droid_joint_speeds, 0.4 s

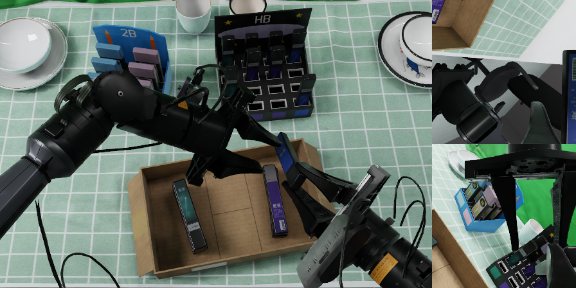R joints 60 42 -29 -76 19 37, 198 -97 288, 74 64 -21, 60 -48 64, 22. L joints -33 93 -80 -54 59 -48, 251 -53 249, -5 -82 -57, 58 -49 65, 39. Camera 4 -2 851, 39 2 -92, 1 -100 -1

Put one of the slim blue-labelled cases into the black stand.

[-0.16, 0.28, -0.31, 0.27, 0.10, -0.08, 1.00, 0.00, -0.26, 0.22, 0.44, 0.02, -0.03, 0.52]
